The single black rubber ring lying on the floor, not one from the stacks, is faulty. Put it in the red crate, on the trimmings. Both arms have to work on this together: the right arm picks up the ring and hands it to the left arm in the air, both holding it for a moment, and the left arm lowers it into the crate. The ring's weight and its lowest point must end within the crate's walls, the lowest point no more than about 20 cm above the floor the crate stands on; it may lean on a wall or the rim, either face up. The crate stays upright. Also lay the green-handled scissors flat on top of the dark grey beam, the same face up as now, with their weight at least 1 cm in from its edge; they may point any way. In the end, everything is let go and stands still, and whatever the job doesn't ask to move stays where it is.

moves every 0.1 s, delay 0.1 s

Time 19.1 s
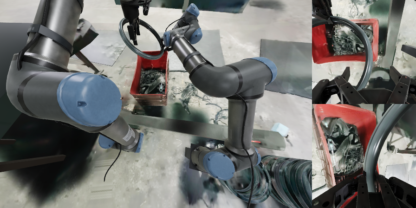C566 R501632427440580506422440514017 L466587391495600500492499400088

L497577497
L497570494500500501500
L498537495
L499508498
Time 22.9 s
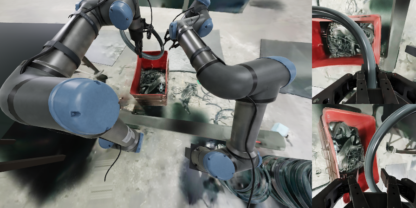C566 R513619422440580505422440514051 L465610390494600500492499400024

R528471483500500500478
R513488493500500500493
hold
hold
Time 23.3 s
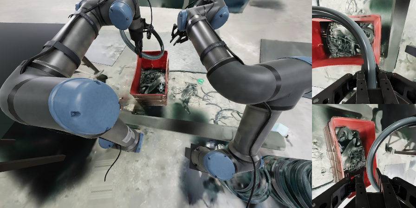C566 R521609417440579505422439514028 L465610390494600500492499400024

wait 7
L500505502
L501519509
L502541519500500498490
L503565527
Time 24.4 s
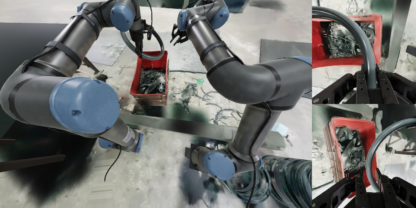C566 R521609417440580505422440514028 L466614391494600500492500400024

L503583530499500496490
L502597528499499496490
L501608523499499496490
L500614515500499496490
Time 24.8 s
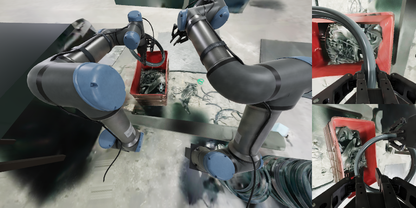C566 R521609417440580505422440514028 L467644401499600500492500400024

L500615506500500496490
L499612497500500495490
L499605488499500496490
L498594482500499496490
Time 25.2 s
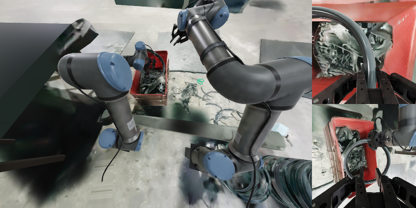C566 R521609417440580505422440514028 L467685403504600500493501400024

L498580478500499497490
L498565478500500497490
L499549481
L499530487
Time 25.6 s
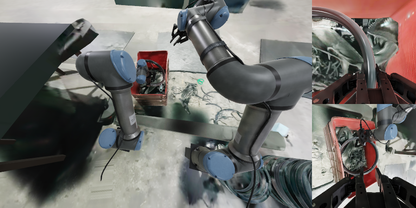C566 R521609417440580505422440514028 L466713396508600500493501400024

L499514494
L500505498
L500502499
L500502500
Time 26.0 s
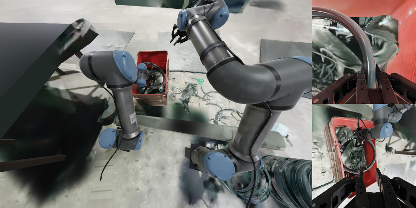C566 R521609417440580505422440514028 L466718394508600500493501400024

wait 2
L501511500499500495490
L502532500498500484490
L503547500498500475490
L503542498499499478490
L502521498499500489490
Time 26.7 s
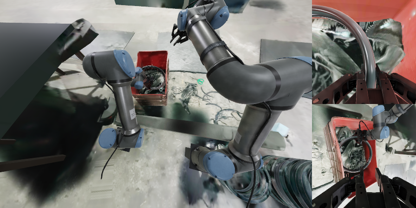C566 R521610417440580505422440514028 L467729394528596498493500400024

L500507498499500497490
L499502498
L499502499
hold
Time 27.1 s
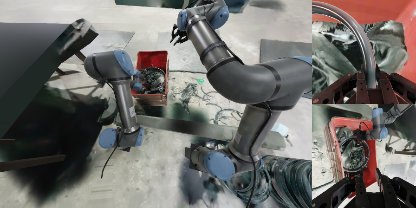C566 R521610417440580505422440514028 L467732394535594498493500400024

hold
L500501499500500500529
L500500499500500500529
L500500499500500500529
L500500499500500500519
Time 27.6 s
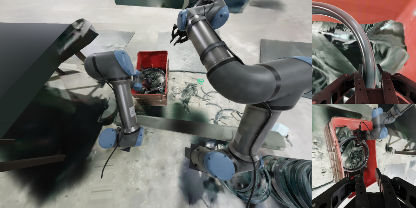C566 R521610417440580505422440514028 L467732394535594498493500400040

L497492500500500500506
L494483500
L490464501
L490451502
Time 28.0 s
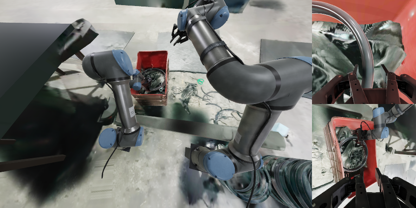C566 R521610417440580505422440514028 L466729393535594497493500400052

L493439502
L498435501
L500432501
L500432501
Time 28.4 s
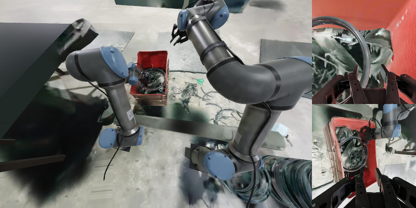C566 R521610417440580505422440514028 L464708393535594497493500400052

L500431502
L500431502
L500455502
L500480501
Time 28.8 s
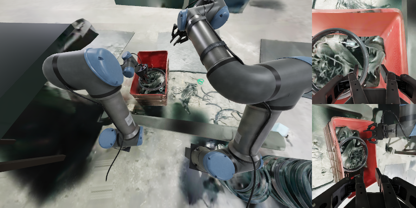C566 R521610417440580505422440514028 L464684393535594497493500400052

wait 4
R501502502500501500500
R505509510498504499500
R511520523496508497500
R519532536494513496500
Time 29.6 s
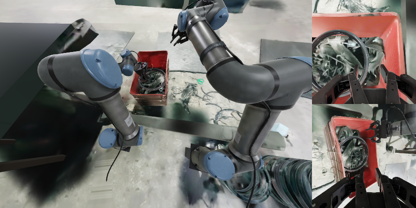C566 R523613420441580506421441519028 L464682394535594498493500400052

R526544545492517494500
R533555552491521494500
R540566556489524493500
R548577557489528493500
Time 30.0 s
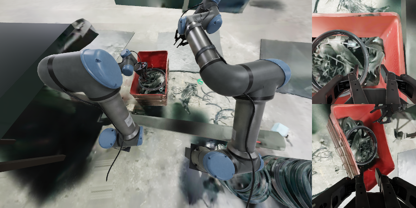C566 R533629436448585510424449540028 L464682394535594498493500400052

R555587556488531492500
R561595553489533492500
R567602547489534492500
R573608538490536492500
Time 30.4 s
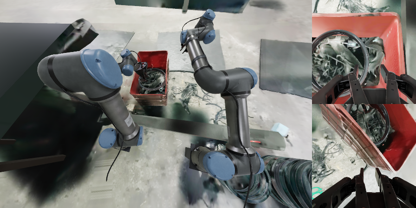C566 R554661456462591515443464574028 L464682394535594498493500400052

R577611527490537492500
R578612516492538492500
R578611505493538492500
R577607494494538492500
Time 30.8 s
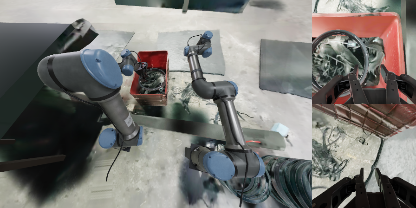C566 R582702464479596518481478596028 L464682394535594498493500400052

R575601485495536493500
R571593476496534494500
R566585470498532494500
R559576466499530494500
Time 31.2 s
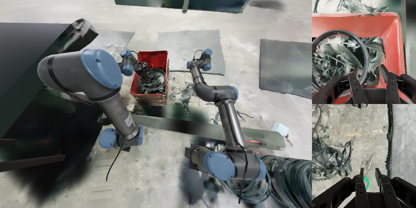C566 R609738458496598517524484596028 L464682394535594498493500400052

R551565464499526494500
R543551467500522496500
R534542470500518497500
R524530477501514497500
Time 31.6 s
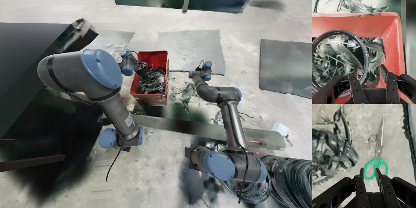C566 R627761445508598516552483583028 L464682394535594498493500400052

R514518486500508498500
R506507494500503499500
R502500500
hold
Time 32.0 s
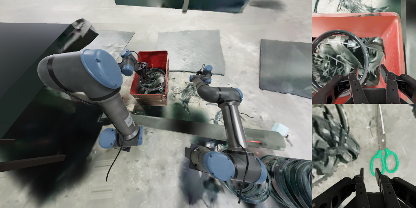C566 R632768440512598515560481578028 L464682394535594498493500400052

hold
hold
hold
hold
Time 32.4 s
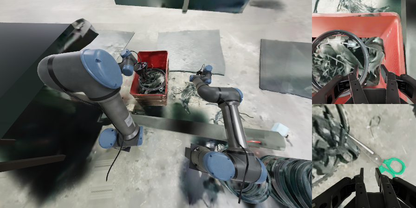C566 R632768440512598515560481578028 L464682394535594498493500400052

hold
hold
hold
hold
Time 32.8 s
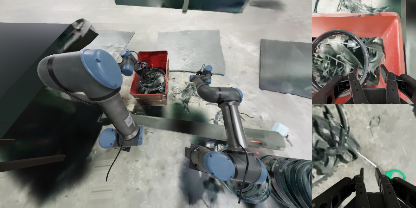C566 R632768440512598515560481578028 L464682394535594498493500400052

hold
R502499500500499500500
R507500500501496500500
R515502499502490501500
R523503498502486501500
R529505496503482501500
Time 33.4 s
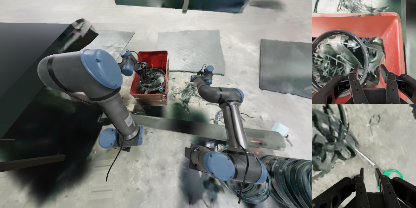C566 R635768440510598517554480582028 L464682394535594498493500400052

R532508494503480500500
R535507493504477499500
R535508492504477498500
R535506493505478498500
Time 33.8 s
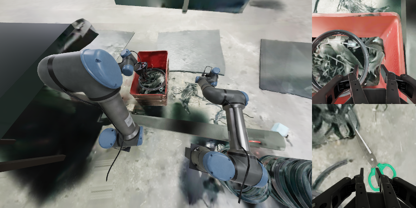C566 R647769438505597524530476592028 L464682394535594498493500400052

R531506492505480498500
R527504493505483498500
R521504493504487498500
R513505494502492499500
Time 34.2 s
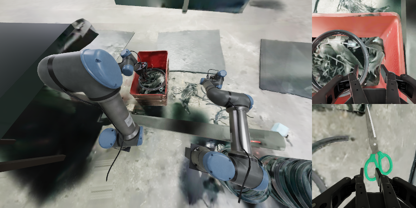C566 R658769436501595531507469595028 L464682394535594498493500400052

R506504496501496499500
R501504497
R500504498
R500502499
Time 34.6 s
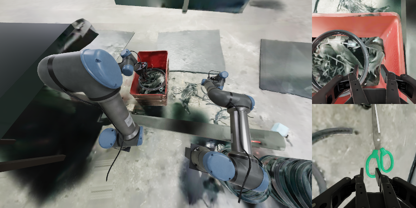C566 R660770435501594533501467594028 L464682394535594498493500400052

hold
R500502498
R500502498
R500502499
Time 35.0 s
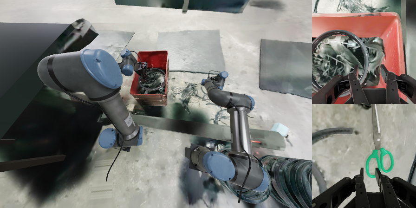C566 R660770435501594533501467594028 L464682394535594498493500400052

hold
hold
hold
hold
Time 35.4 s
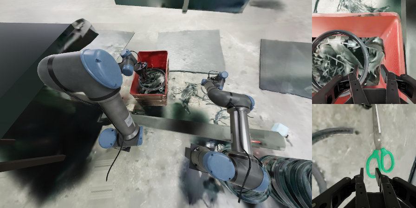C566 R660770435501594533501467594028 L464682394535594498493500400052

R500507502499501500500
R499519505498502500500
R499524507498502500500
R497516504
R498505502
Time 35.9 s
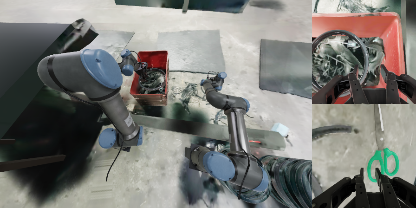C566 R661776436501595531503469595028 L464682394535594498493500400052

hold
R499497503
hold
hold
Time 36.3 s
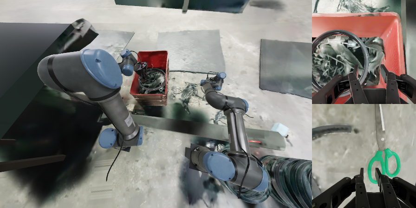C566 R660777437501595531503469595028 L464682394535594498493500400052

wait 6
R500500501
hold
R500501501500500500489
R500504498499500501489
R500504499500500500490
R500503499
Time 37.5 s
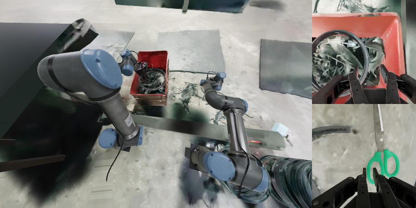C566 R660777437501595531503469595017 L464682394535594498493500400052

R501503499
hold
R500501500
R500503500
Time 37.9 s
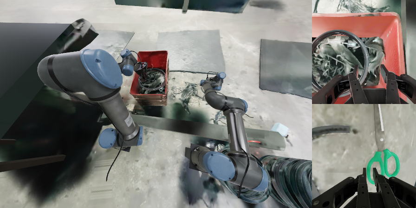C566 R660777437501595531503469595017 L464682394535594498493500400052

R500503500
hold
hold
hold
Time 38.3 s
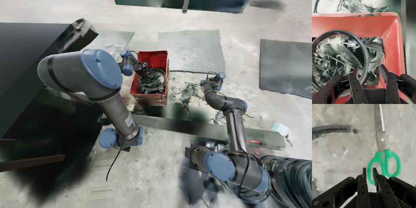C566 R660778437501595531503469595017 L464682394535594498493500400052

R500501500
R500501500
R500502501
R500500500
hold
R500499499
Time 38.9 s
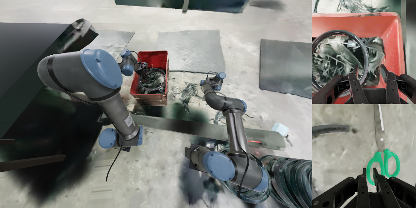C566 R660778438501595531503469595017 L464682394535594498493500400052

R500498500
R500497500
R500496500
R501495501
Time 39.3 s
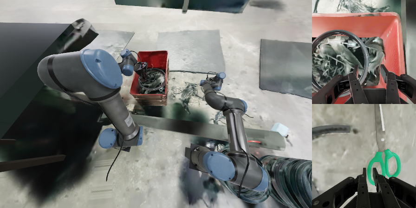C566 R660778437501595531503469595017 L464682394535594498493500400052

R501495502
R501497502
R500499502
R500500501
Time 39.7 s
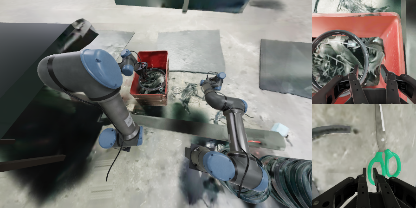C566 R660778437501595531503469595017 L464682394535594498493500400052

hold
hold
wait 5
R500499500499500500482
R500499499499500500482
